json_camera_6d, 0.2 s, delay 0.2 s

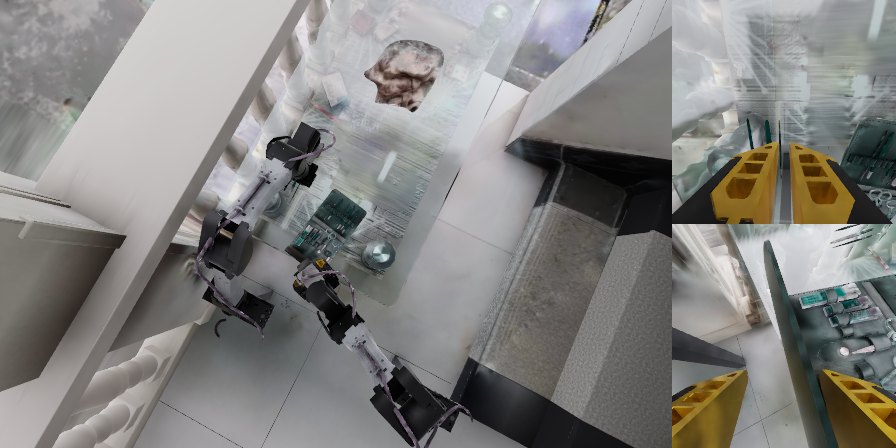R -81 146 1019, -46 -47 75, 77 -63 7, 67. L -99 -151 1014, 6 0 100, 89 45 -5, 9. Camera 1043, 0 -13 -99
{"right": {"position": [-0.081, 0.146, 1.019], "rotation": [-0.445, -0.612, -0.653, 0.770, -0.634, 0.069], "gripper": 0.067}, "left": {"position": [-0.099, -0.151, 1.014], "rotation": [0.454, -0.891, -0.024, 0.889, 0.454, -0.053], "gripper": 0.009}}

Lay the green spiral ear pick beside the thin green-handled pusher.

{"right": {"position": [-0.069, 0.163, 1.040], "rotation": [-0.461, -0.641, -0.614, 0.772, -0.631, 0.079], "gripper": 0.066}, "left": {"position": [0.007, -0.114, 0.981], "rotation": [0.581, -0.813, -0.039, 0.808, 0.583, -0.083], "gripper": 0.009}}
